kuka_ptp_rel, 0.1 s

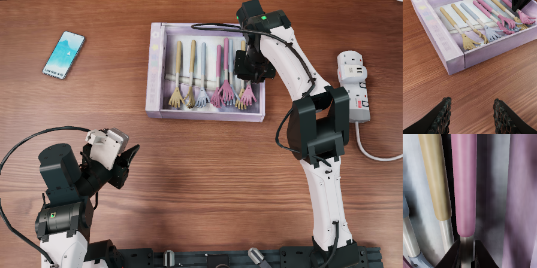R joints 17 145 129 -73 -2 23, 473 -104 29, 1 4 -100, -12 -99 -4, 8. L joints 9 46 22 -16 36 26, 258 196 143, 71 -48 -51, -55 -84 1, 33. Camera 40 30 906, 30 0 -95, -2 -100 -1

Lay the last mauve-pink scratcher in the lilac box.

R: PTP_REL {A1 0.07, A2 -0.26, A3 -0.38, A4 0.41, A5 0.08, A6 0.07}
R: GRIP(0.0)
L: GRIP(33.2)
